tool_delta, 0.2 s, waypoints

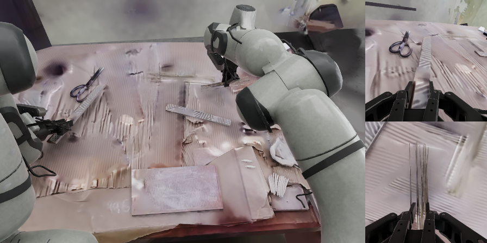R 193 760 899, -8 99 6, -32 -8 94, 23. L -438 741 643, 38 51 77, 92 -16 -35, 36. Camera 838, 0 75 66, 100 0 0

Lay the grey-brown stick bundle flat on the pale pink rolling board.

R500500491500500500477 L486490509500501520464
